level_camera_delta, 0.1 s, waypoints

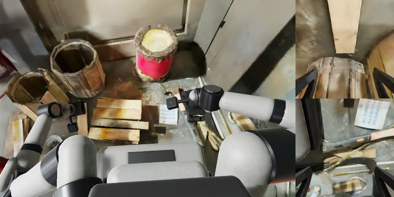R 181 701 294, -1 100 -2, -6 2 100, 89. L -386 873 377, -9 91 40, -98 0 -20, 80. Camera 990, 0 89 45, 100 0 0

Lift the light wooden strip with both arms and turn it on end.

R501499502500500500500 L499526506499500500499
